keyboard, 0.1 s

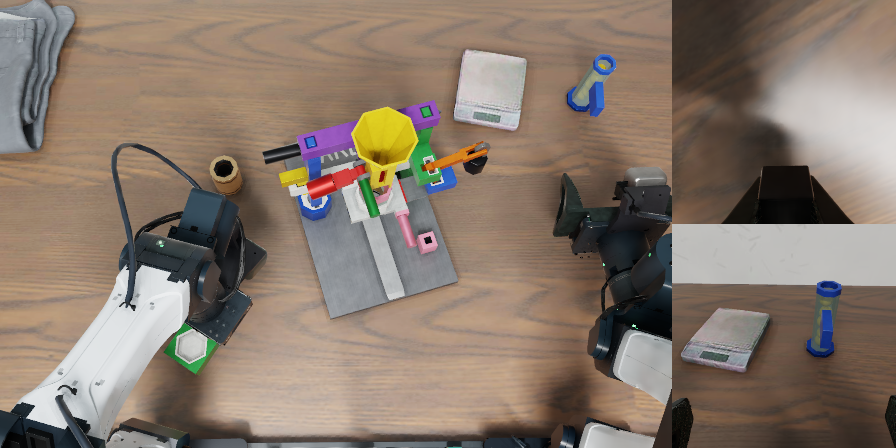R 345 786 330, -4 23 97, 100 -1 5, 90. L -160 861 173, 1 100 2, 84 1 -54, 18. Camera 925, 0 95 33, 100 0 0

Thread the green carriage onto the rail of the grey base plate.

L> d2 e1 x18
